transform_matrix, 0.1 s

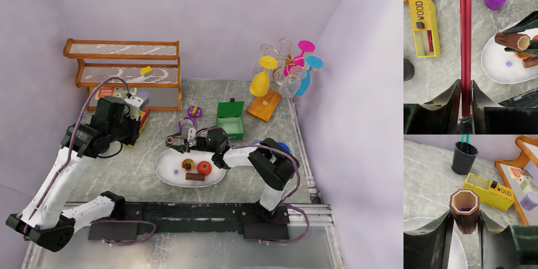R 254 96 174, 10 99 4, 94 -11 32, 28. L 227 204 281, 63 -28 -72, -40 -92 0, 11. Camera -156 5 976, 48 -4 -87, 0 -100 5
right matrix: -0.320 0.942 0.101 0.254 -0.006 -0.108 0.994 0.096 0.947 0.317 0.040 0.174; gripper: 0.028
left matrix: 0.663 -0.401 0.633 0.227 -0.290 -0.916 -0.277 0.204 0.691 0.000 -0.723 0.281; gripper: 0.011

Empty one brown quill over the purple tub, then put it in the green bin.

right matrix: -0.393 0.913 0.106 0.260 -0.034 -0.129 0.991 0.102 0.919 0.386 0.082 0.187; gripper: 0.000
left matrix: 0.632 -0.399 0.664 0.235 -0.271 -0.917 -0.293 0.200 0.726 0.006 -0.688 0.289; gripper: 0.000
